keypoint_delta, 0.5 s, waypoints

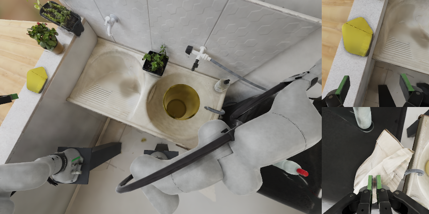R 603 599 43, -4 94 -34, -99 0 12, 10. L -690 534 145, 1 88 48, 100 1 -5, 91. Camera 929, -2 99 17, 100 2 0

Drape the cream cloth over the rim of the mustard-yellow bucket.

R496495497487499500507499498
